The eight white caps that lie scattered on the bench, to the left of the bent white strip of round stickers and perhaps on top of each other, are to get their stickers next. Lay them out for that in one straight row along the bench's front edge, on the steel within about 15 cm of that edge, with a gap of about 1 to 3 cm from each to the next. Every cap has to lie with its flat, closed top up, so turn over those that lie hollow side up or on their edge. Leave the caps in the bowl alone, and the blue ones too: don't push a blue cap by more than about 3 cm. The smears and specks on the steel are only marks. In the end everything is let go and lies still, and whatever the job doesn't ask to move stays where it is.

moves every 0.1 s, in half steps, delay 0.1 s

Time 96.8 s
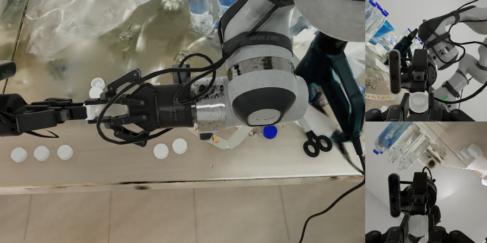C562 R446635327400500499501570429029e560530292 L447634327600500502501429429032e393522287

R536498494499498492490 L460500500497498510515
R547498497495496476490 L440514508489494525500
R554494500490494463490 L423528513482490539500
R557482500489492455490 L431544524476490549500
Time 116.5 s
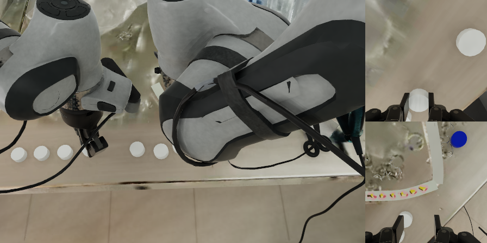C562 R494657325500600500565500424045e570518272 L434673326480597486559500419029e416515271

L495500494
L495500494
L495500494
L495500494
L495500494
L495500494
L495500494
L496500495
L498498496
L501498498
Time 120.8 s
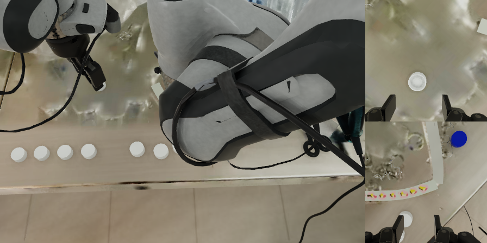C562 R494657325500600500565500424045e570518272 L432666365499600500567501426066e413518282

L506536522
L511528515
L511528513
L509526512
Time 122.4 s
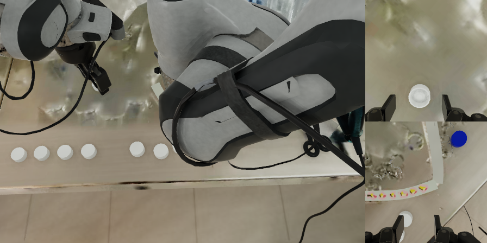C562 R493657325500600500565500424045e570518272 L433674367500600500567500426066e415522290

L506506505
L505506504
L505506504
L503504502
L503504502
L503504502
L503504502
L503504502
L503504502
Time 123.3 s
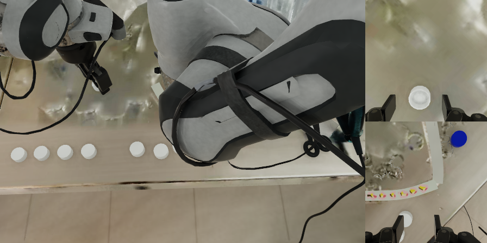C562 R493657325500600500565500424045e570518272 L433674368500600500567500426066e415522290

L503504502
hold
hold
hold
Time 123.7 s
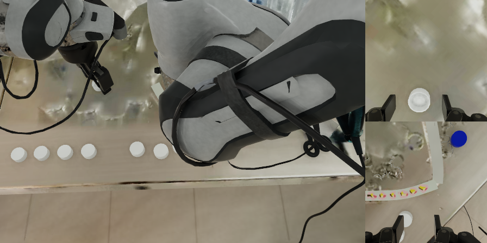C562 R493657325500600500565500424045e570518272 L434675368500600500568500427066e416523291

hold
hold
R487490501489498512540 L498498499500502500460
R473480500478498523540 L498498499500502500460
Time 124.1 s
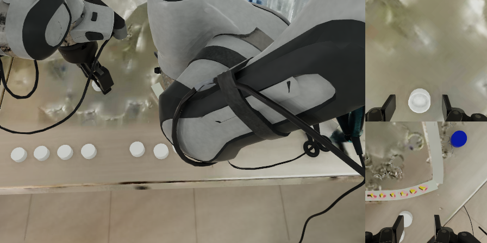C562 R493657325500600499565500424045e570518272 L434675368500600500568500427065e416523291

R462472504471496533540 L498498499500502500460
R459466512468496536528 L498498499500502500460
R459462512467498538514 L498496499500502500466
R457464511467498538500 L498498499500502500471
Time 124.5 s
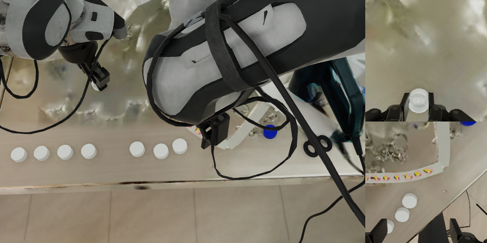C562 R487654324483597484566499425086e571518273 L434675368500600500568500427029e416523291

R456466510467498538500 L500476497500502497471
R456470510467496538500 L500456497499502492471
R455476511476498539500 L503438490499500477490
R455484514483502540500 L503424480498500462490
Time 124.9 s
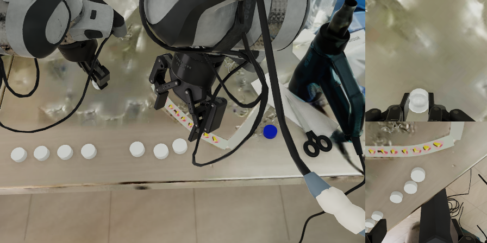C562 R481646324462587467567501426087e572518276 L434674369503600500568498427029e415523290

R457492515496506542500 L501422461499500454490
R462494512505508541500 L497424446499500450490
R467494511511510543500 L501432431499500450490
R475494511515514541500 L507436423499502450490
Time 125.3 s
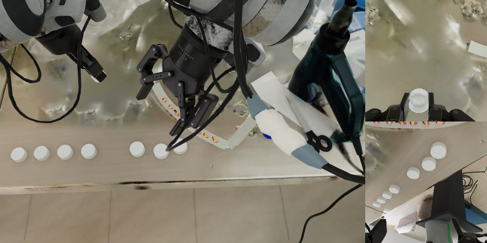C562 R472641325441573465564516425087e572518278 L436666368527596500567481428029e411519285

R480494510516516542500 L512438422499502450490
R484490508518516540500 L514438423499502450490
R487488508518516540500 L514440423499500450490
R487486508516514542500 L513440425499500450490
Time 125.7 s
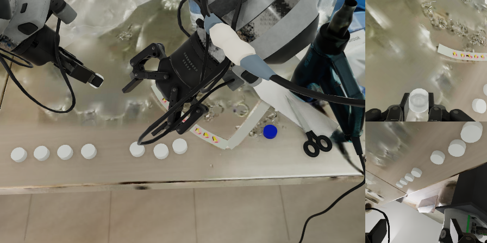C562 R465638326422557475551537423087e572518278 L439659359552585499559463428029e407516279

R485486504515514543500 L510440425501500448490
R485490504514514545500 L510440428501498448490
R482500504512514544500 L510440428501498448490
R479510502512512541500 L512440429501498448490
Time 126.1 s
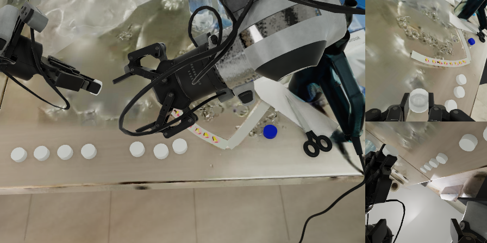C562 R460633327408536486533556424087e572519279 L441653351573568499547448428029e404515276

R473520503512512541500 L513440428501498448490
R469526502511512543500 L515440429502498447490
R469530502510512540500 L514444431500496446490
R470534500508510536500 L512448432499496444490
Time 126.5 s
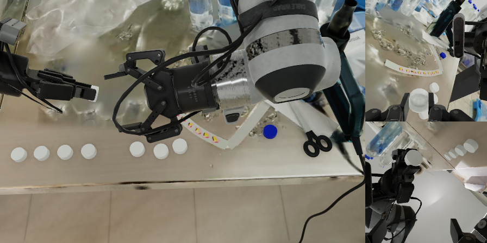C562 R455629327401512495512568427087e568522284 L443645342589546500532438428029e401516276

R473532510506510522500 L513454435499496444490
R474528518505510511500 L512460439497498446490
R480522517502508501500 L510472453497498460490
R483518510 L510476460496498465490
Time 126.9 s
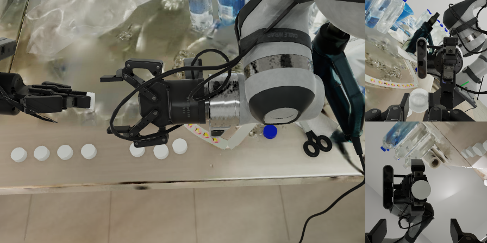C562 R451631328400498501498573431087e562527289 L445638334597522500516432428029e397517279

R487518501 L509476464496498468490
R490524497496500495500 L509474467498498469490
R491530496495500494500 L505476469497498473490
R494532495495500494500 L505480474497498478490
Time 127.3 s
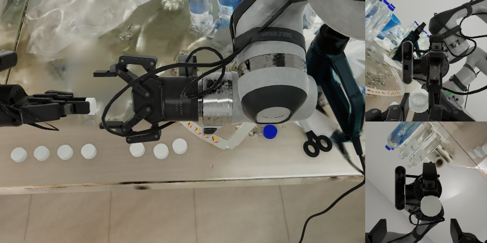C562 R448629329400496502496573432087e561528289 L447636330600509500506430429029e393520284

R492536491493496492500 L503484480497498483490
R489540487492494491500 L500486483498498489490
R487540483490492490500 L499488487499498492490
R486542482490492490500 L498488489498498493490
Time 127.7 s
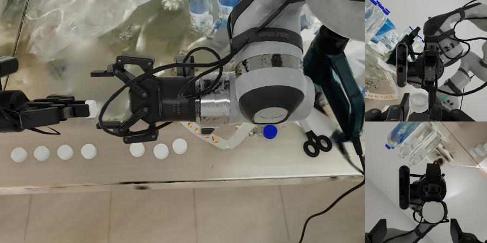C562 R447629329400495502495573432087e561528289 L447635328600503501503430429029e392522287

R490540483490492490500 L498488489498498493490
R493540485490492490500 L498488489498498493490
R498538489490494490500 L498488489498498493490
R498538489490494490500 L498488489498498493490
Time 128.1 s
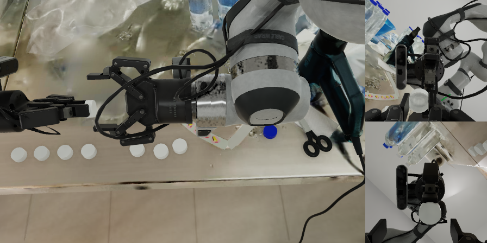C562 R446629328400495501496573432087e560529290 L447635328600503501503430429029e392522287

R500536490490494490500 L498488489498498493490
R500536490490494490500 L501490488496498495490
R500536490490494490500 L501494488
R501536488490494490500 L503498492
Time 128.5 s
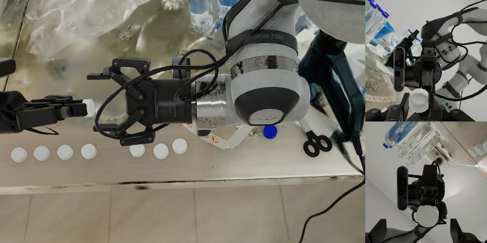C562 R446629328400495501496573432087e560529290 L447634328600500502502429429029e391522286

R501536488490494490500 L505498494
R498530489492494491500 L504498495
R500526490493494492500 L504498495
R499524492493494492500 L504498495
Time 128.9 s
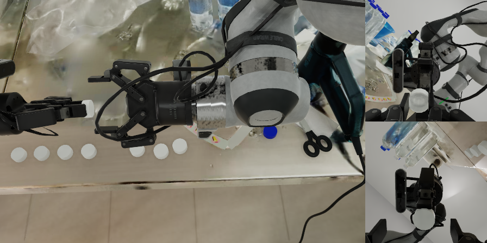C562 R446631328400497501497572431087e560529290 L446633328600500503502429430029e391522286

R500522490495494494500 L504498495
R500522490495494494500 L504498495
R500522490495494494500 L504500495
R500522490495494494500 L504500495
R500522490495494494500 L502500497
R500522490495494494500
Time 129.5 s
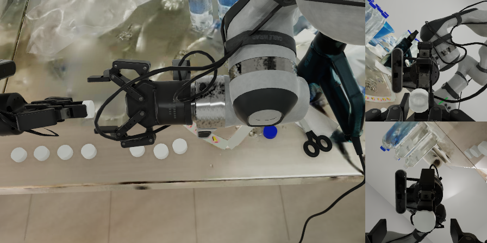C562 R446631328400498501498572431087e560529290 L447633327600500502501429430029e391522286

R502518491494494495500
R502512494495496496500
R501506498
hold
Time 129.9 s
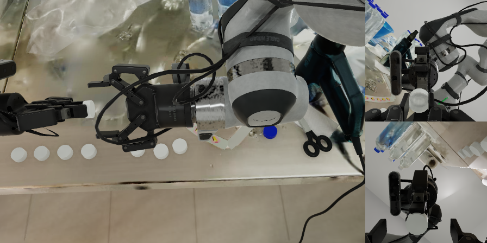C562 R445634327400500499501571429087e559530290 L447633327600499502501429430029e391522286

hold
hold
hold
R504500501500500500460
R503500502500500500460
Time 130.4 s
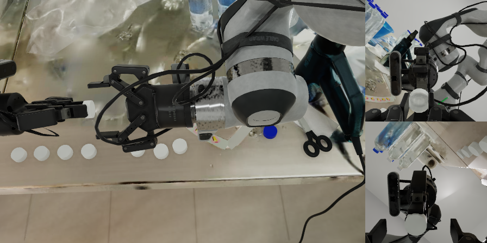C562 R445634327400500499501570429086e559530290 L447633327600499502501429430029e391522286

R502500501500500500460
R503500500500500500460
R501500498500500500460
R501500498500500500460
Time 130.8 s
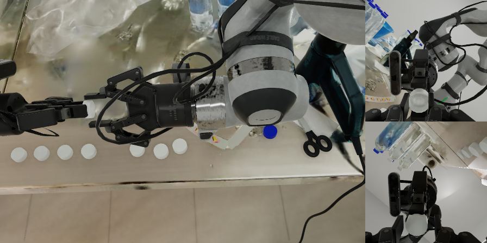C562 R446634327400500499501570429039e559530291 L447633327600500502501429430029e391522286

R501500498500500500468
R501502498500500500471
R501502498500500500471
R501502498500500500471
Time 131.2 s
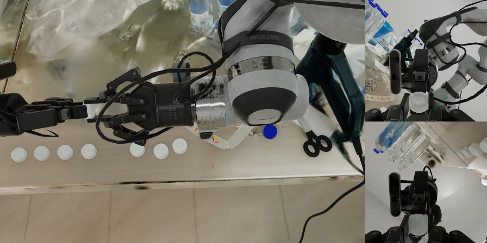C562 R446634327400500499501570429029e559530291 L447634327600500502501429430029e391522286

L500498500500502500521
L500498500500502500521
R520502497498498496490 L484498501499500504521
R538502498497498490490 L468498499497500508514
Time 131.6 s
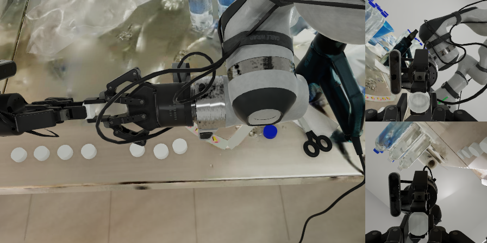C562 R446634327400501498501570429029e560530291 L447634327600500502501429430042e391521286

R544502500493496475490 L460500500487498521500
R549496501493496462490 L456500502481498533500
R546482499491494451490 L461496506474500543500
R541470495491494448490 L466488505473502547500
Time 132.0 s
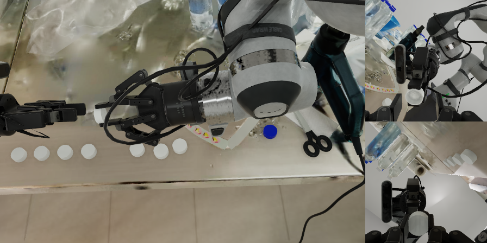C562 R450639328401514495513567427029e562528289 L442635327600507502507424435050e391520283

R529464491493498465490 L473486503472502549500
R514466488499500482490 L479488502473502550500
R515482483497498478490 L486490502472504551500
R521500481492494464490 L486492505474504553500
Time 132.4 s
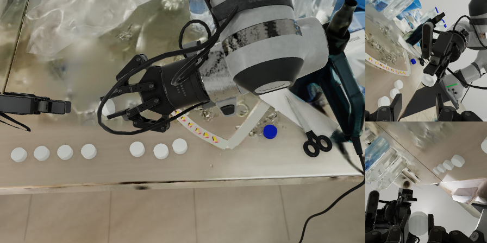C562 R454635329406533493527561425029e568521282 L437635329596529498524418448050e397514270

R523500485489494455490 L488492509477502552500
R517488490488496452490 L487492515478500553500
R508482489489496450490 L486490519481498553500
R505488486489496450490 L487486525483496554500
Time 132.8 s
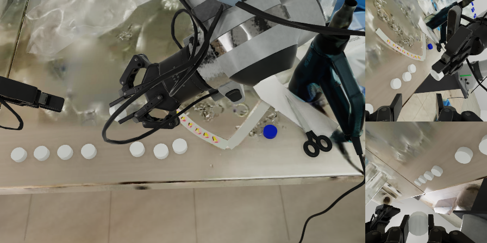C562 R458639328417554487543548424029e570520279 L434635330585552491544420460050e404512259

R502496487487496451490 L486484529485494554500
R499504487487496451490 L486482532488492553500
R495514489487496451490 L487482535491488553500
R493524492485496449490 L487482535492486551500
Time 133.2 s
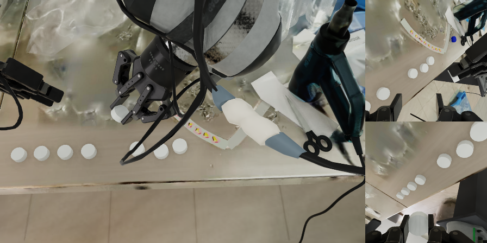C562 R459638327436574480557529423029e570519277 L431634333569571488566431470050e409511251

R485538494489498450490 L487482535492484551500
R479548495495500449490 L488480533493482550500
R472560494505502449490 L490480535496478549500
R466566492511502448490 L490480535497478548500
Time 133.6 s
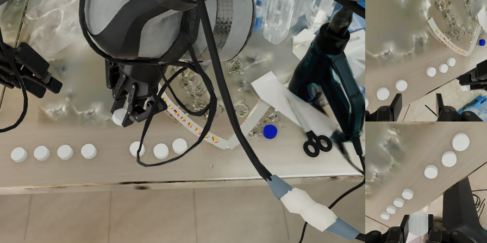C562 R459642327458588479563511423029e565522278 L428633337549586488584449481050e413511245

R460572490515502449490 L490478535493480547500
R456576492518502449490 L490478535487484548500
R454580498521504448490 L487478538483486547500
R454584501522506449490 L488478541480488545500
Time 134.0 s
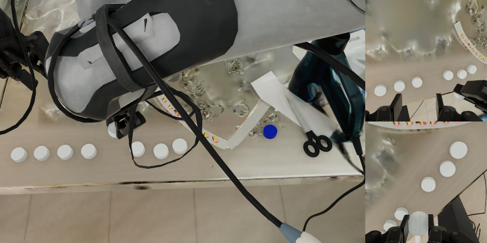C562 R454652325482598488564502423029e554528279 L426632341526596487596473493050e416512243

R461584509523506462490 L492482538476490539500
R469576515521506475490 L494488538475492534500
R481564516516504485490 L497494538477494525500
R493548512510504493490 L504500532482496514500
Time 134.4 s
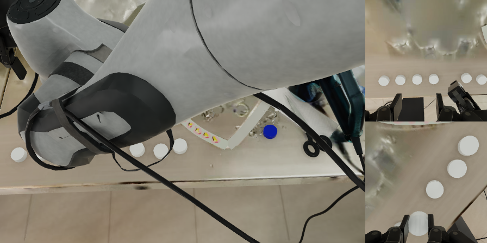C562 R448665326499600499562500421029e541538277 L423629343504598480600496500050e417512248

R496534509505502496490 L507502525489498505500
R499518504 L509502519493500500500
R498514499 L506498512494502498500
R497514498 L507494510
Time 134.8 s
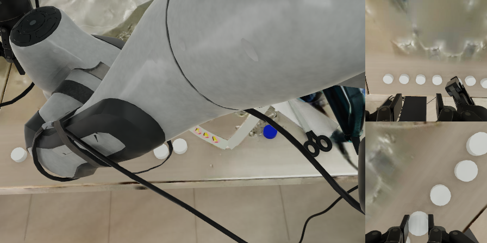C562 R448671327500600501561501421029e538543277 L422630346501597476600500503050e415512254

R497514498 L507494510
R496518495500500500490 L507494510
R496520492 L507496510
R494520491497498500490 L507496510
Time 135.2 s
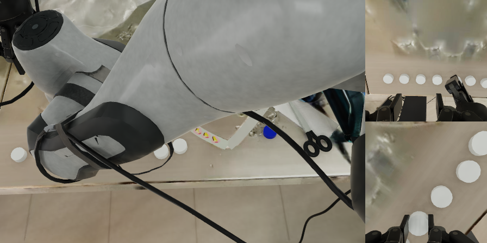C562 R448673327500600502561501421029e537543277 L422629346501597476600500503050e415512254

R495516489 L507496510
R494510488 L507496510
R493506490 L507496510
R494502491 L508498509
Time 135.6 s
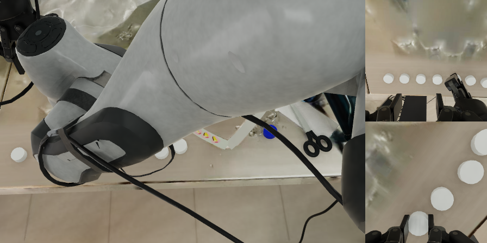C562 R448675327501600502561501421029e536544278 L422629346500597476600500503050e415512254

R494502491 L508500509
R494502491 L506502505
R494502491 L506502502
R494502491 L504500501
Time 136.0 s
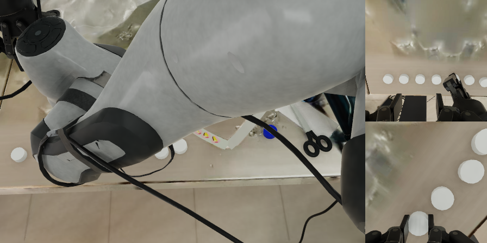C562 R448675327501600502561501421029e536545278 L423629347501597474600500502050e414512256

R495502489
R495502489
R497502490
R496502492
R498502493
R498502493
R498502493
R498502493
R498502493
R498502493
R498502493
R498500493
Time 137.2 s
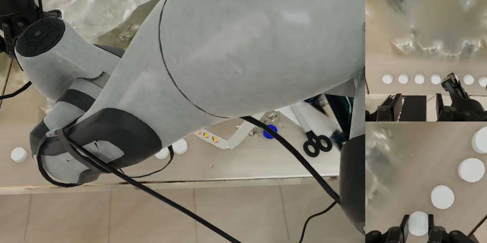C562 R447675327500600501561501421029e536545278 L423629347501597474600500501050e414512256

R499500494
R501498496
R502498497
R502498497
R502498497
R502498497
R502498497498500499517
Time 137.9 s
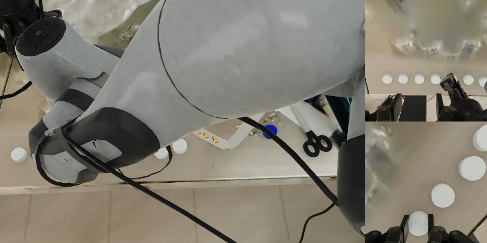C562 R447675326500600501562501421029e536545278 L423629347501597474600500501050e414512256

R502498497498500499517
R501478498500500500517
R501460498500500500512
R516432499
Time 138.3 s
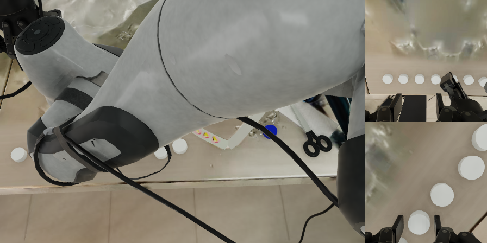C562 R447675326500600500562500421046e536545278 L423629347501597474600500502050e414512256

R531408498
R562412496501498498500
R594426494
R619448493
